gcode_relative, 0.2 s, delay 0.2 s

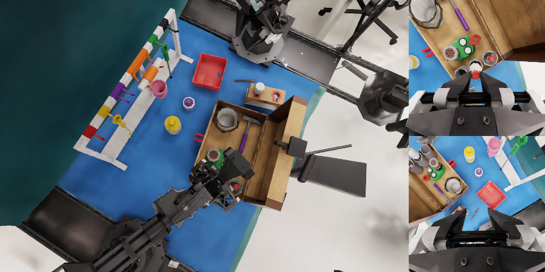R 3 -254 281, 25 43 -87, 87 -49 0, 49. L -138 131 154, -11 -32 -94, -94 33 0, 18. Camera -118 201 891, 12 -22 -97, -87 -49 0

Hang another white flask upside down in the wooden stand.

T1 G91 G1 X0.0 Y0.0 Z0.0 A0.0 B0.0 C0.0 S50.2
T2 G91 G1 X0.0 Y0.1 Z-1.0 A0.0 B0.0 C0.0 S3.2
